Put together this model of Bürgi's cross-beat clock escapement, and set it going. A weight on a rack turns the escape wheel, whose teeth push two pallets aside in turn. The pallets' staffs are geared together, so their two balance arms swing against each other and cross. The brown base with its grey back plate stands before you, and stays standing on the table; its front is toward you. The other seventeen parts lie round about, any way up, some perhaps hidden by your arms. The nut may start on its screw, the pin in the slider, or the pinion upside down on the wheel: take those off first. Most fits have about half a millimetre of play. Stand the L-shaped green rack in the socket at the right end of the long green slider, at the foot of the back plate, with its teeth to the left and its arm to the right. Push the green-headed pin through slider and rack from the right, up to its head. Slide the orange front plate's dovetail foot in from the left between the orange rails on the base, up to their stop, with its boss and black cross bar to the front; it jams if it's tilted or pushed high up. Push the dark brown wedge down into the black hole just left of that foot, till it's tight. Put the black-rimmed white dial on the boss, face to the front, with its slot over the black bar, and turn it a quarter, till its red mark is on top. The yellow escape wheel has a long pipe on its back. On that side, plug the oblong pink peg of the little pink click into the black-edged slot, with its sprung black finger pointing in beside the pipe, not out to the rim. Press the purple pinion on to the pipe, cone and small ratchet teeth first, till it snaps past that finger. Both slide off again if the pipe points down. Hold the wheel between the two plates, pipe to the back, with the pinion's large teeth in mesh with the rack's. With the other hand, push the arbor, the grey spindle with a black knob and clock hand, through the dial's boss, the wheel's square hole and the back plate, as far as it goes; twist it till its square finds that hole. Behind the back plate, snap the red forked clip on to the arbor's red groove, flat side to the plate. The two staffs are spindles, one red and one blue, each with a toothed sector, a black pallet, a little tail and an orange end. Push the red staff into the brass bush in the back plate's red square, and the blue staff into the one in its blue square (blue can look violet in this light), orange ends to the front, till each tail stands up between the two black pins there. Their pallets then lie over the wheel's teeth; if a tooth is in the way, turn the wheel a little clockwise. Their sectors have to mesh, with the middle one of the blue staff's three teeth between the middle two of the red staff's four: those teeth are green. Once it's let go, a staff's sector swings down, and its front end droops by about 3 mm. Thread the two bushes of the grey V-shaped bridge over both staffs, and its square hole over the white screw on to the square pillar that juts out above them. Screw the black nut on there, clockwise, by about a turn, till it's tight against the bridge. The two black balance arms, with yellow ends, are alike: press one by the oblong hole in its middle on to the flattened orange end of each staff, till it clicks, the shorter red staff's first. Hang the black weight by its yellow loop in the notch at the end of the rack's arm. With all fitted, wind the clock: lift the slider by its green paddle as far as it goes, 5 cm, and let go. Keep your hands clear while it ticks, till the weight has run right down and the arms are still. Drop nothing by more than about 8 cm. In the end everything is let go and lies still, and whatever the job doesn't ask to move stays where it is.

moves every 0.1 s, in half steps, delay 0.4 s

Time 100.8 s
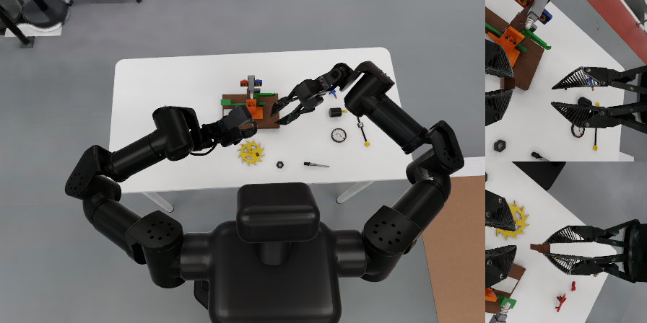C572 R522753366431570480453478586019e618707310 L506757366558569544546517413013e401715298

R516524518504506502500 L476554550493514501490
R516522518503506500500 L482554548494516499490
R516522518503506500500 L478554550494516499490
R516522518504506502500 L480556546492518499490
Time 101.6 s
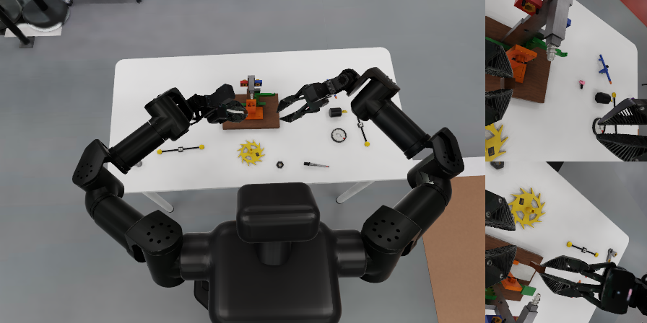C572 R528761374428568490461472587019e619710307 L498777385568570523523509403013e406715303

R516522518504506502500 L482552542494514499490
R515526519504506502500 L497546528497506502490
R519530524507508502500 L514542514
R523534525507508502500 L515524503
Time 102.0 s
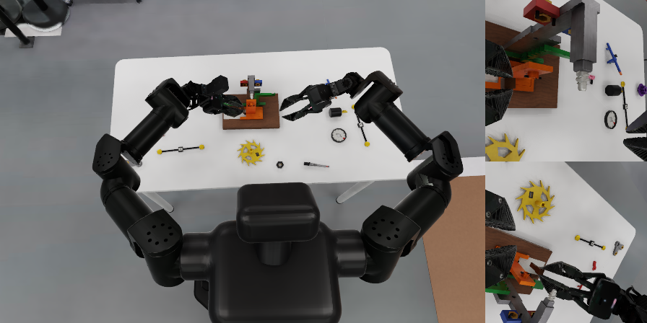C572 R531765378426567495465468588019e620711306 L496788394572569508508504400013e417718310

R521534524505508503500 L502512499
R521534527505508503500 L497506500
R519534524504508502500 L497504500
R519530524504508502500 L497504500
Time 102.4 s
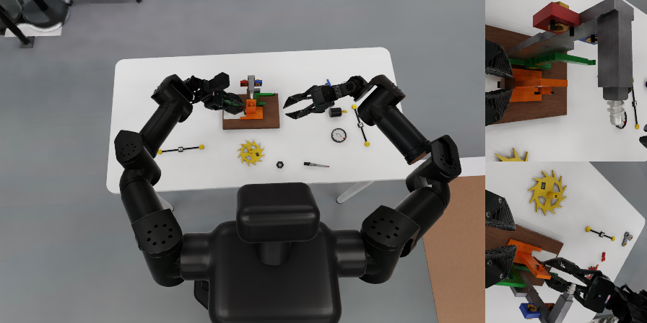C572 R535771382425566502470463588019e619714305 L498795398572570506505503400013e427721316

R515526519504506502500 L499504498
R511520514504504502500
R507518512504504502500
R506516511
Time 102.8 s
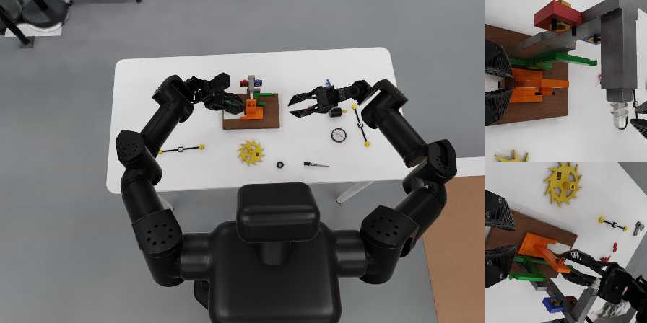C572 R540776388424564509476459588019e618716305 L497795398571570506505503400013e428721316

R506514508501502502500
R505512509
R503512508503502500500
R503512508e495514497
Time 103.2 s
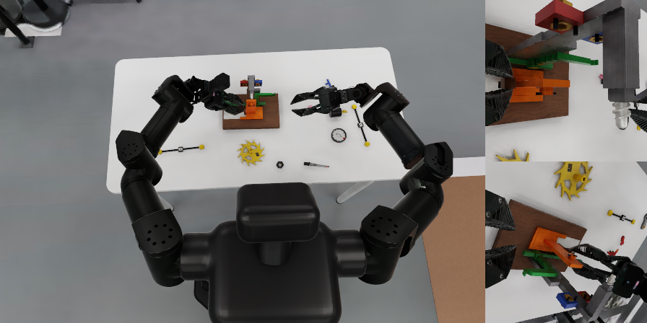C572 R542780391424563513479457588019e617718305 L497795398571570506505503400013e428721316

R504510505501502502500
R500506503
R497504500
hold
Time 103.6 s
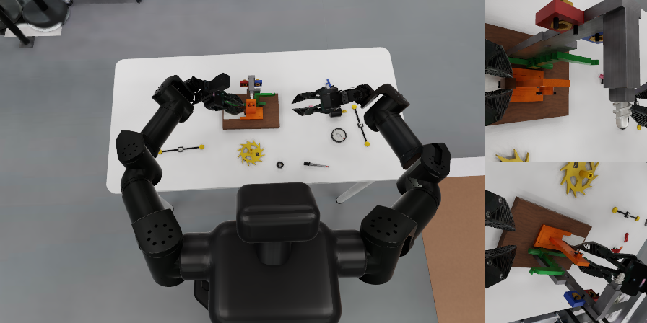C572 R544782393424563515480455587019e616719306 L497795398571570506505503400013e428721316

hold
hold
hold
hold
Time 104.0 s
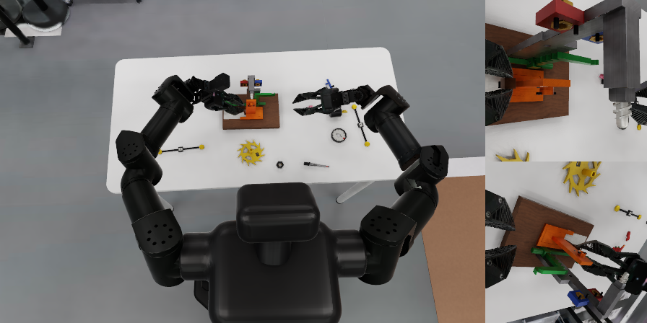C572 R544783393423562516481455587019e615720305 L497795398571570506505503400013e428721316

hold
hold
L502508499497502500490
L503516498493502501490
L501514502
L500510503
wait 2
L498500501
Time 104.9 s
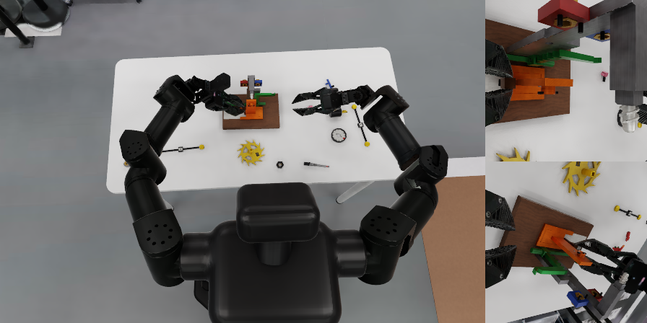C572 R544783393423562516481455587019e615720305 L498798397571570503504499400014e431721317

L497502500
hold
L499502498
hold
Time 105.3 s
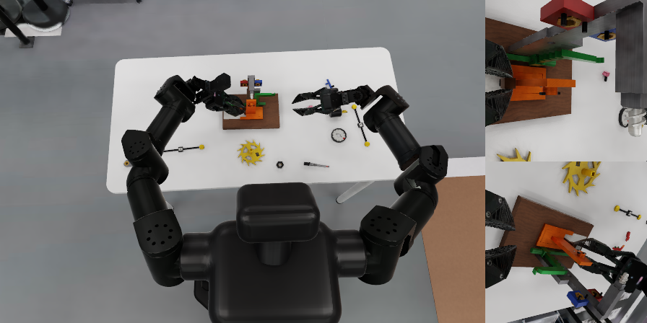C572 R544783393423562516481455587019e615720305 L498798397571570503504500400014e432722317

L502500499
hold
hold
L503500500
L501500502
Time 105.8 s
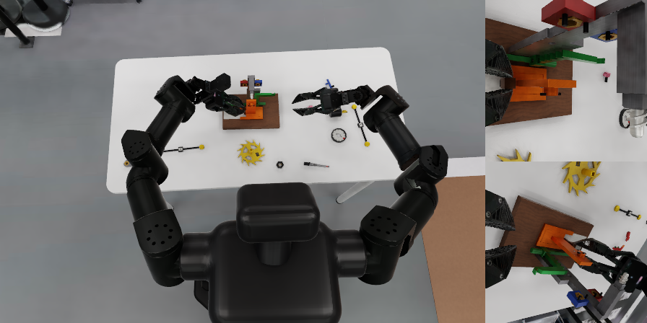C572 R544783393423562516481455587019e615720305 L498798397571570503504500400014e432722317

hold
L500498503
L498498501
hold
L497498500
hold
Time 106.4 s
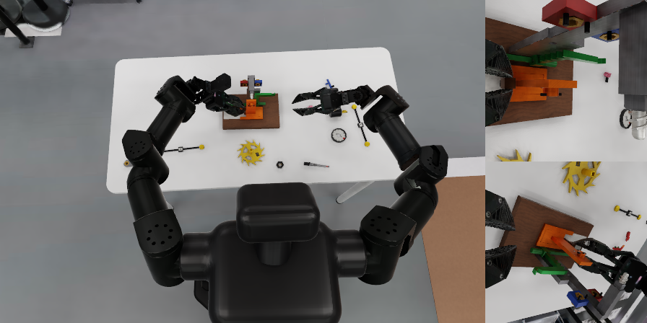C572 R544783393423562516481455587019e615720305 L498799398571570503504499400014e432722317

L497500500
L499502498
hold
L500502497
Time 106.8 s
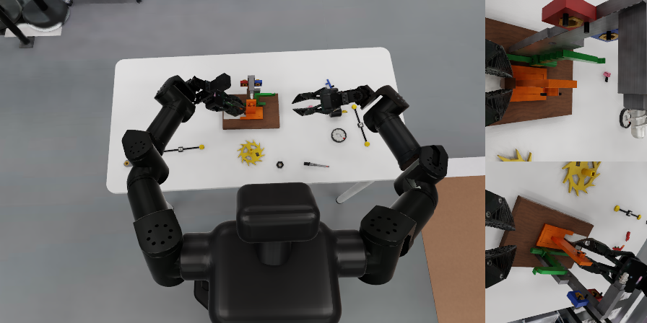C572 R544783393423562516481455587019e615720305 L497798397571570503504500400014e432722317

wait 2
L502502499
L500502500
L500504500
L503506500
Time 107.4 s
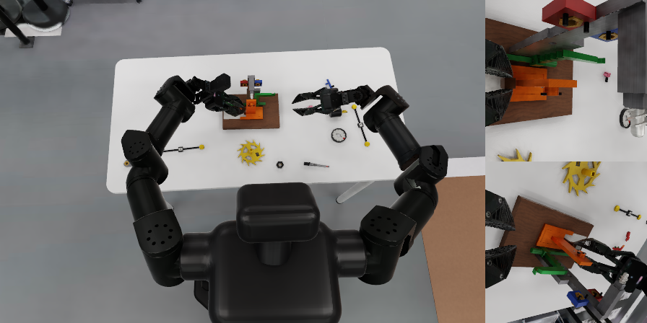C572 R544783393423562516481455587019e615720305 L497798397571570503504500400014e432722317

L503504500
hold
hold
hold
L500506500
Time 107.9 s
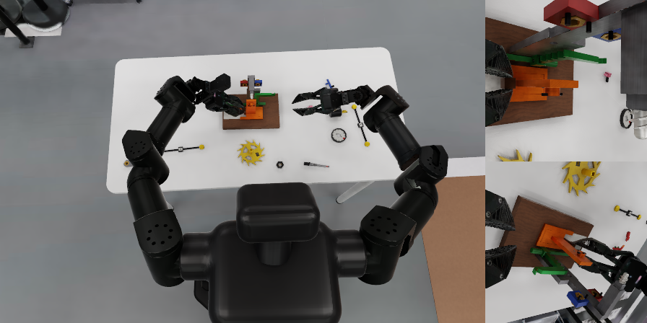C572 R544783393423562516481455587019e615720305 L498799397571570503505500400014e433722317

L500508500
L500510500
L500510500
L500510500
L500512500
L500510500
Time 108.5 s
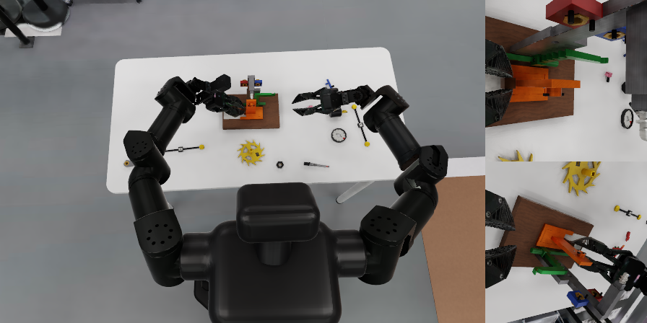C572 R544783393423562516481455587019e615720305 L498800397571570503504500400014e434722318

L500508500
L500508500
L500508500
L500508500
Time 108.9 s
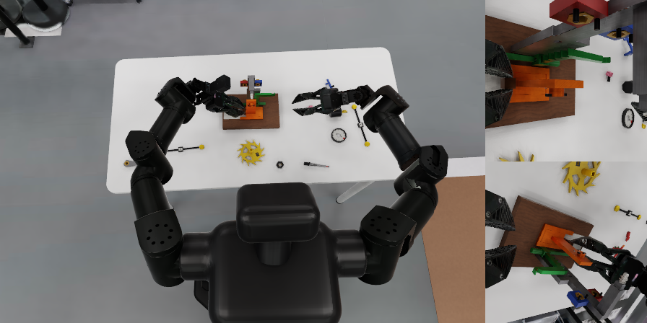C572 R544783393423562516481455587019e615720305 L498801398572570503504500400014e435723318

L500508500
L499508498
L499508498
L500508500
L500508500
L500508500
L500508500
L499508498
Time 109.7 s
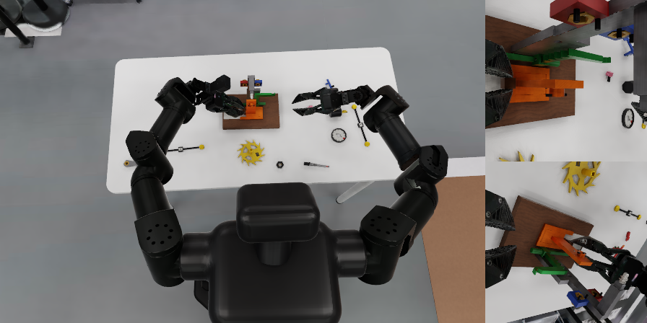C572 R544783393423562516481455587019e615720305 L498801398572570503504500400014e435723318

L500506500500500500514
L500502500500500500509
L500502500500500500506
L500494503
L498494504
L498496504
L498496504
L500494503
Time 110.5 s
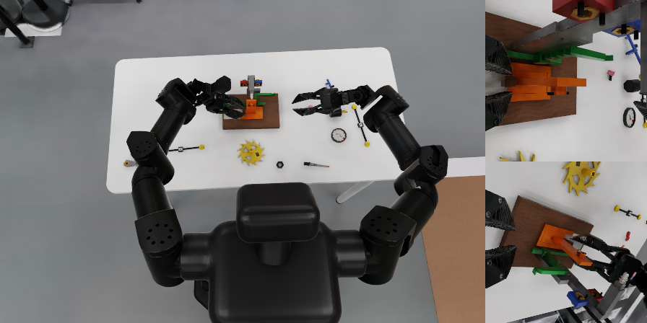C572 R544783393423562516481455587019e615720305 L498802397572570502504499400021e436723318

L500494503
L500496503
L500498503
hold
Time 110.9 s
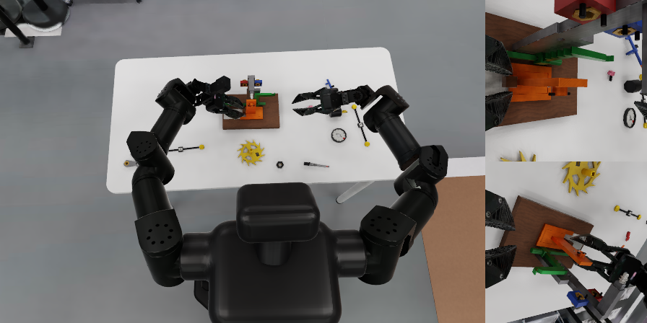C572 R544783393423562516481455587019e615720305 L498802397572570502504499400021e436723318

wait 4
R514506502499504488531 L482482499
R528510503495508478531 L463464498
R531504504494508477522 L454456500
R530502502495506478508 L460456498
R527504502495506478500 L479474499
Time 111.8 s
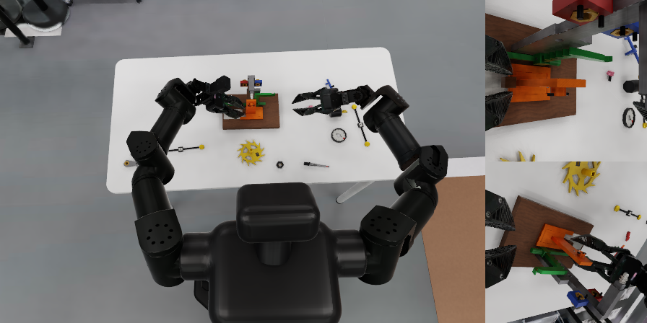C572 R544784393425565516481456588027e616719305 L497801397572570502503499400021e433722317

R530506502495506478500 L494492499
R527504502497506480500 L503500495
R527504505497506480500
R525502503495506481500
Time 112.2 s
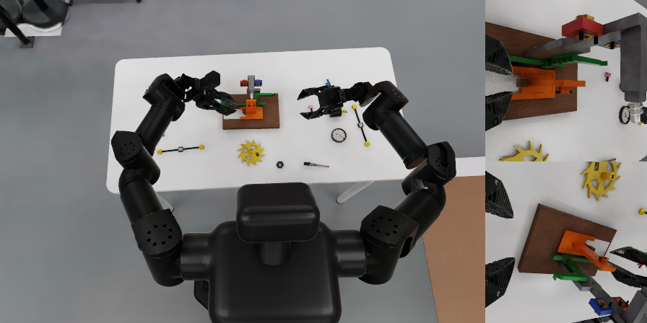C572 R551786394438577517480463591049e619716304 L488793398572570503504500400021e426720316

R525502503495506481500
R525504503495506478500
R525506503495506478500
R520504502495504481500
